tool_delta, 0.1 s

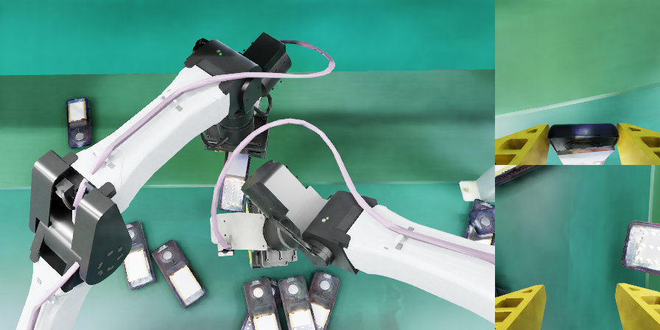R 11 687 219, -42 88 23, -7 -28 96, 50. L -15 656 365, 3 99 13, 98 -1 -17, 46. Camera 763, 0 89 45, 100 0 0

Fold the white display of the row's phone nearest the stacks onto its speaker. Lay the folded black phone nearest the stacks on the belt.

R500488506512501495501 L547491493501517493495
